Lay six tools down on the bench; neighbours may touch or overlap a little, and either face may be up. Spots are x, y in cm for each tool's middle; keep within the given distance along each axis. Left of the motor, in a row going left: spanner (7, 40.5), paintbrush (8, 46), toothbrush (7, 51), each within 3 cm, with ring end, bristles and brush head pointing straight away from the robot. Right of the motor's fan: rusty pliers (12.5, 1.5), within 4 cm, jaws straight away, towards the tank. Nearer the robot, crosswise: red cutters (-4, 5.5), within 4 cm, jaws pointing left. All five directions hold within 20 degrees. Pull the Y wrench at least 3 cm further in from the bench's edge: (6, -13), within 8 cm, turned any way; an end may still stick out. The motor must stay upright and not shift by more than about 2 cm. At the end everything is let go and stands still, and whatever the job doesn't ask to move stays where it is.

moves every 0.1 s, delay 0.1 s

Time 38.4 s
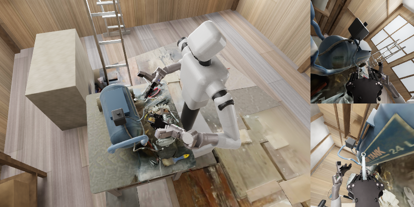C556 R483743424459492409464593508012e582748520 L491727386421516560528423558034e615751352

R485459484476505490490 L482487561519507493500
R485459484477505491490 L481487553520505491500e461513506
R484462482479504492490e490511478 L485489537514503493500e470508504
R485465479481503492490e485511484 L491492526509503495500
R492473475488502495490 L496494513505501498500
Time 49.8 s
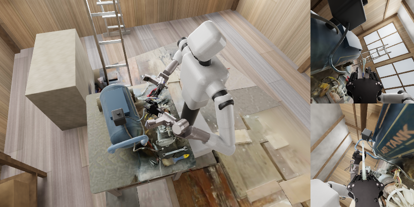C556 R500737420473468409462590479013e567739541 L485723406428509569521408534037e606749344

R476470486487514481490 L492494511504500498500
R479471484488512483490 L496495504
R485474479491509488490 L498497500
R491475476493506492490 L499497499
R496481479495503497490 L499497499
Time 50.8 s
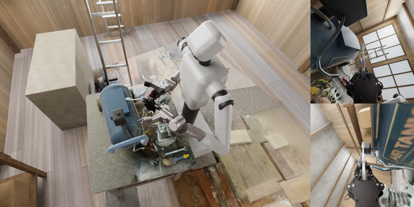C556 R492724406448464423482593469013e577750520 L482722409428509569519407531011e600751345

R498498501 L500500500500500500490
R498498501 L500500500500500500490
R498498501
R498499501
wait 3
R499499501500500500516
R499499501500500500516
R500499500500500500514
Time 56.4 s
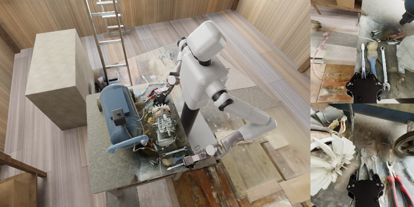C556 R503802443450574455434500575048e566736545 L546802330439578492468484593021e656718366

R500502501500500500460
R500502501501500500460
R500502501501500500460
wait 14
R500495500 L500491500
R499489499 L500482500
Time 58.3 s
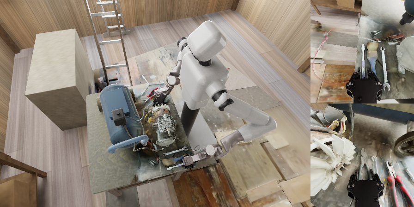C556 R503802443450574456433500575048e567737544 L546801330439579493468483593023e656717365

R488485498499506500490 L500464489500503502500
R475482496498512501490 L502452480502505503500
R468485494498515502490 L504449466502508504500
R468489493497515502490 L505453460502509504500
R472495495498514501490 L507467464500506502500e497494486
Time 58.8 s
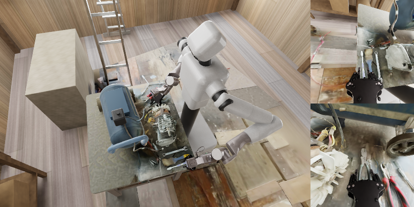C556 R493799443443575466448500585048e570743536 L546780321434575505480476595023e657711362

R474498497499513501490 L505478474500504501500e497502493
R479501496498509501490 L501488487
R484505495498506501490 L500495492
R490505497499504501490e502506487 L500499498
R494504497e502504492
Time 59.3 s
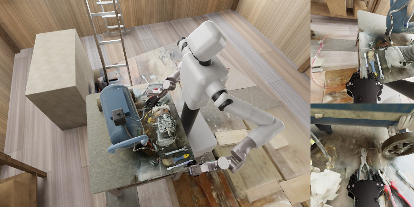C556 R486802442439575474460500592048e572750525 L548775315433574508483475595023e656710358

R496500498499500500514 Le499506503
R498499499500500500514 Le499506503
R499499500500500500512
hold
R499498500
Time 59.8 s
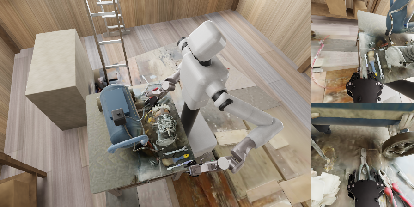C556 R485802442439575474461500592061e572750524 L547774315433574508484475596023e656711358

R499498500
hold
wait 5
R501493500
R501485500
R502480512498496502500
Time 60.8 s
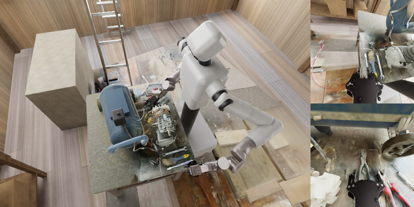C556 R485799442439574473460500592061e571747529 L547774315433574507483475596023e656711359

R503479523497492503500
R505490543500485502509
R507500553501480501509
R510505558504480501506
R514505553505481499500
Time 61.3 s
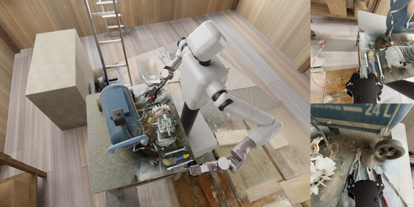C556 R486794460446571455437502578069e567727550 L548774315433574507483475596023e656711359

R514505538505486498500e494448524
R511506528505491498500e501469511
R506504515502497498500
R502503507
R501502502
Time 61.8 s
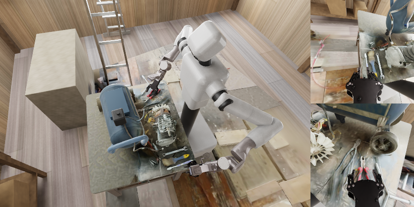C556 R490794470454574450427501568069e564709560 L548774315433574507483475596023e656711359

R501502502
R501502502
R501502501
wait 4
R500508500
R500515499500499501500
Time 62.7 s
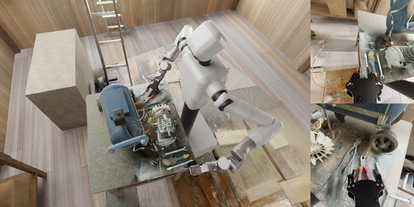C556 R491796471455574451427501568069e564709560 L548774315433574507483475596023e656711359

R500517499
R500515499
R499510499500499500500
R499507500
R499503500500499500460
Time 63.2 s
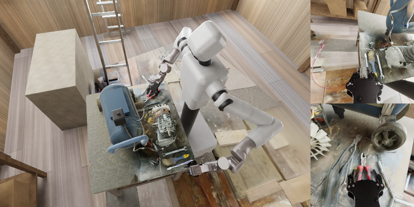C556 R491802471455574450426500567069e562712560 L548774315433574507483475596023e656711359

R500501499500499500460
R501501500501500499460
R502501500501500499460
R502501500500500500460
R501501500500500500460
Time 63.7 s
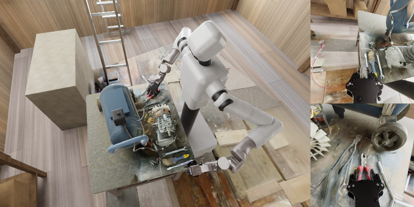C556 R490802470455574450426500567054e562713560 L548774315433574507483475596023e656711359

hold
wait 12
R501496501
R500490501
R504483496499496500490
R508477490498492500490
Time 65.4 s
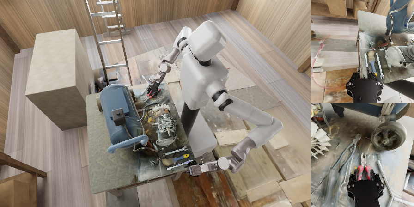C556 R492800471457575450425501566054e561710560 L548774315433574507483475596023e656711359

R519484485498486499490
R527492482498481499490
R535497481499476498490
R540499481499474498490
R542499483499473499490e480491502
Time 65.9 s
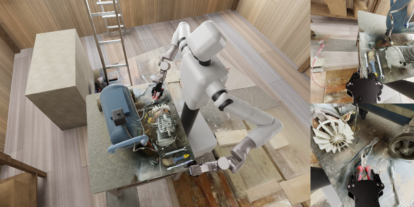C556 R507796462480575437407505536054e553703563 L548774315433574507483475596023e656711359

R544499486500474499490e482494501
R541498487500477499490
R541497486499477500490
R533496484499480501490
R525495483498483502490
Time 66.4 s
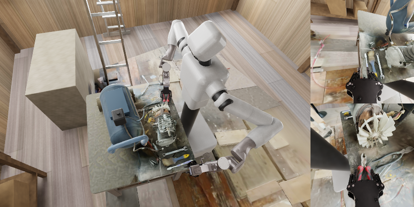C556 R528797457508576435400507496054e543701563 L548774315433574507483475596023e656711359

R511494481497486503490e495517496
R501494479497489503490
R492496476497493504490
R491497476497495504490
R491500477497496503490
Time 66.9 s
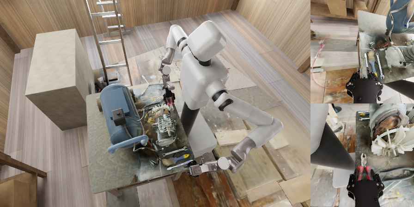C556 R531797449518575436403503477054e541711560 L548774315433574507483475596023e656711359

R492503479498496503490
R494507483498497502490
R496508486
R498507492
R499505494
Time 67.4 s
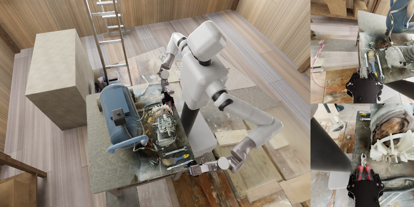C556 R530802443519575436404501473054e544722556 L548774315433574507483475596023e656711359

R499502496499500501514
R499499497499500501514
R499499499500500500511
hold
R499498498
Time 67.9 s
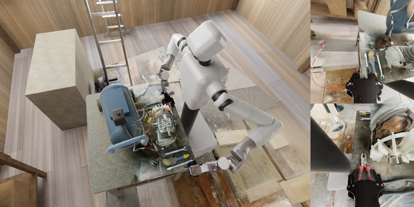C556 R530802442519574436404501473066e544723555 L548774315433574507483475596023e656711359

R499498498
R500499499
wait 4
R500492501
R500485501
R487480510500505500500
R474479518501509499500
R460489530502514499460
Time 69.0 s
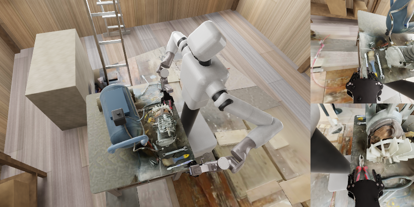C556 R525794444515573434402502480066e544717558 L548774315433574507483475596023e656711359

R451498535502518499460
R451506543503520499470e511473509
R454508546503520499488e528488506
R459506551501521499500
R462504554500521500500
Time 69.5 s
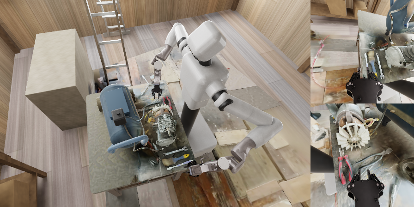C556 R500793463493574433401503514024e550705562 L548774315433574507483475596023e656711359

R467504558501521501500
R469503559501520501500
R476506555501517501500
R480510550501515501500e531511490
R488510536501511500500e524513490
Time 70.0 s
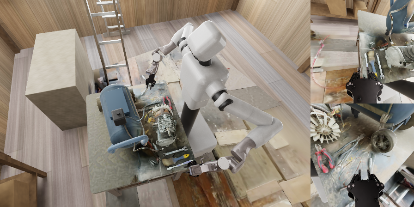C556 R487796490472574439410501543024e567706560 L548774315433574507483475596023e656711359

R489506525501509501500
R495502512500504501500
R498501506
R499501502
R499501502
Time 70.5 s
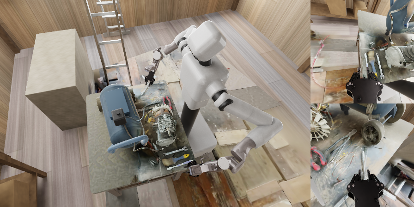C556 R484797495467574441413500550024e573708558 L548774315433574507483475596023e656711359

hold
hold
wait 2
R500506500
R500511501500499500500
R500513501
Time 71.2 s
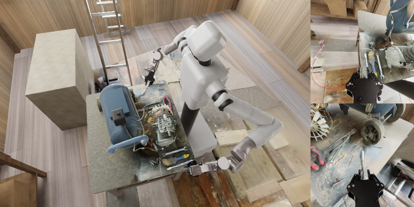C556 R484799496467574441413500549024e572709558 L548774315433574507483475596023e656711359

R500511501501498500500
R500508501
R500506501
R500504500500500500476
R500504500500500500476
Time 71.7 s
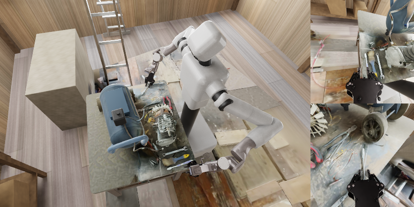C556 R484803496468574441412500548013e570710559 L548774315433574507483475596023e656711359

R501503500500500499487
R501502501500500499492
R502502501501500499492
R502502501501500499492
R501502501
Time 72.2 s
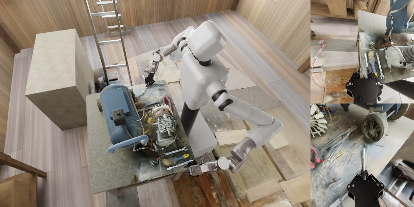C556 R484803496468574441412500548008e570711559 L548774315433574507483475596023e656711359

R501502501
R502502501
R502502501
R501502501
R501502501
R501502501
R502502501
R502502501
R502502501
R502502501
R501496500
R500490499
R502486487500501501492
R502483473499502502492
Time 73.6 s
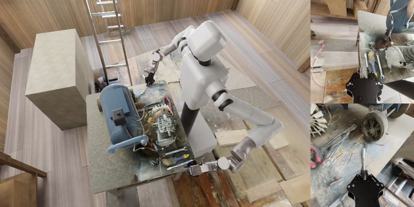C556 R484801495468575443413500549008e570710559 L548774315433574507483475596023e656711359

R506488465498503501492
R507493463498503501492
R507496466498502501492
R505496469498502501492
R503500476e503514494
